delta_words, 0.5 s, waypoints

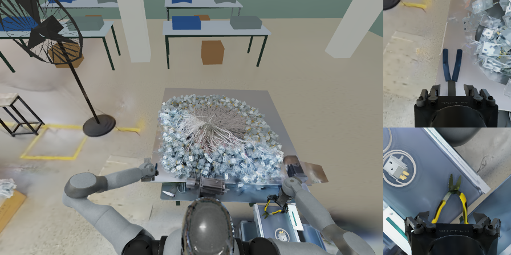R 565 1221 446, 0 100 0, -67 0 74, 90. L -260 1186 663, -6 89 45, 99 1 13, 51. Camera 1280, 1 72 69, 100 -2 0

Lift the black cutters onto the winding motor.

R left 5 down 11 tipaway 0 open 1 L down 7 near 1 cw 1 close 1
